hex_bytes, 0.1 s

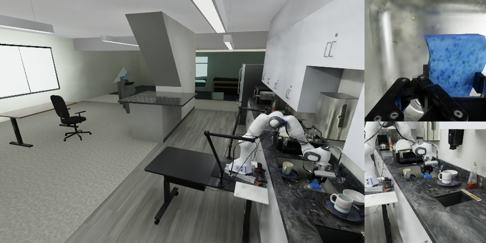R 1133 1010 1305, -1 100 2, -96 -2 27, 60. Camera 1137, 0 32 95, 100 0 0

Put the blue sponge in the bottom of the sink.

7D77EE8AC8078097F9C5C
